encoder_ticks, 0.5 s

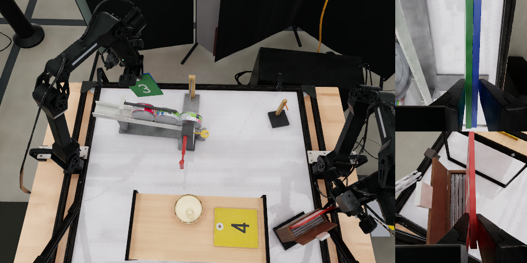R joints 84 55 62 -76 26 51, -172 -364 239, -27 48 -83, 88 47 -1, 5. L joints 54 108 107 -83 11 -123, 281 211 213, -3 -23 -97, 100 -7 -2, 10. Camera -303 12 1066, 40 -1 -92, 2 -100 1
3000,2672,2751,1183,2347,2626,5,2661,3274,3264,1108,2174,649,10

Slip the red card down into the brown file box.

3002,2646,2657,1251,2348,2630,0,2609,3286,3260,1121,2174,609,0
